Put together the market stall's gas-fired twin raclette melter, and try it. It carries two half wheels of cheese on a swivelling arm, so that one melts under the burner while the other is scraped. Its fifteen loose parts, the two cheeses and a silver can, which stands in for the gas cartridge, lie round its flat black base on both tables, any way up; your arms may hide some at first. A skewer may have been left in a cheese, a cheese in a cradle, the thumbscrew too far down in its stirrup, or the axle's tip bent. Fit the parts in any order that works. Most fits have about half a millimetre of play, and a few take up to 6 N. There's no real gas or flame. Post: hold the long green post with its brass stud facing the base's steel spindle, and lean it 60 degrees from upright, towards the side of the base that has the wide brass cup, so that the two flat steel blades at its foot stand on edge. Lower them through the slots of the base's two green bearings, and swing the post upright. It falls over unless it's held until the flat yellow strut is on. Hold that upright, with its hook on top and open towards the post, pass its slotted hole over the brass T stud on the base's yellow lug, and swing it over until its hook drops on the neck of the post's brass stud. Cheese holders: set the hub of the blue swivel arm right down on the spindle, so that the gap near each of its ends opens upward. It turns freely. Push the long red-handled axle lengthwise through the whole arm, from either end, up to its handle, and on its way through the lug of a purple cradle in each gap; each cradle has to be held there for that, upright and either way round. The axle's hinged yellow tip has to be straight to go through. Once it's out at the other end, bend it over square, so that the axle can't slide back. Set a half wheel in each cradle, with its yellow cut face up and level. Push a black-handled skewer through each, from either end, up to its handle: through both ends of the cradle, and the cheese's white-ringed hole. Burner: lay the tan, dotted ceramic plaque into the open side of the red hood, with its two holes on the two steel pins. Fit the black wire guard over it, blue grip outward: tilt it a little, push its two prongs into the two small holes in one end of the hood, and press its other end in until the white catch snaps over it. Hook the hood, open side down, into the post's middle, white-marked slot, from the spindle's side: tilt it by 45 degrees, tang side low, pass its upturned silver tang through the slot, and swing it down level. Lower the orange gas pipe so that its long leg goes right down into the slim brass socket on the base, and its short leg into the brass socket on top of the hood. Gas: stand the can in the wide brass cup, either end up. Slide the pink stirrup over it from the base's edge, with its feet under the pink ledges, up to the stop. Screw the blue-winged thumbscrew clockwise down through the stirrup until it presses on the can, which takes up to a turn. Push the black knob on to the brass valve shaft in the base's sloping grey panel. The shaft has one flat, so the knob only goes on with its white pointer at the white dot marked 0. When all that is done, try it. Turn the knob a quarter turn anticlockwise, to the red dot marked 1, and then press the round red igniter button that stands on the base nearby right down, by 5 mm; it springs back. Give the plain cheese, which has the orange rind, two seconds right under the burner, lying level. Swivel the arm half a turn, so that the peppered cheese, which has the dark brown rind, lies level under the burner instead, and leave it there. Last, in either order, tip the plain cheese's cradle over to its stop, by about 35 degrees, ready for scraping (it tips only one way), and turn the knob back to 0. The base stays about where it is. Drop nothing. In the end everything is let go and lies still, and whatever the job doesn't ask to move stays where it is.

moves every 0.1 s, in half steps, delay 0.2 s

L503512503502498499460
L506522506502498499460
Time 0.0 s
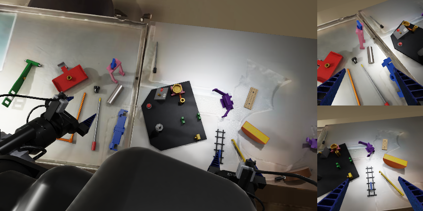C576 R561700259516557581598499481104e535636141 L433704301546561564581501441104e373620212

L511552513504496499460
L517574519508494497476
L525598523509492495489
L527610529509490495500
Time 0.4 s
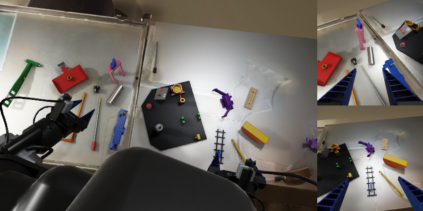C576 R561700259516557581598499481104e535636141 L435711304546558567582502443053e377628212

L526606525508492497500
L522594522508494497500
L517576518
L513564513
